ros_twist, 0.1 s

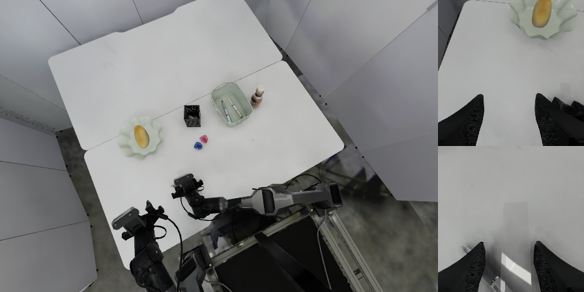R 315 225 18, 60 19 -78, 2 -98 -22, 48. L 265 367 221, 64 12 -76, 19 -98 0, 50. Camera 204 111 924, 21 -12 -97, -43 -90 2

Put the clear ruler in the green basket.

right_twist: {linear: {x: 0.003, y: 0.004, z: 0.001}, angular: {x: 0.02, y: -0.01, z: 0.02}}
right_gripper: {position: 0.006}
left_twist: {linear: {x: 0.000, y: 0.000, z: 0.000}, angular: {x: 0.00, y: 0.00, z: 0.00}}
left_gripper: {position: 0.050}
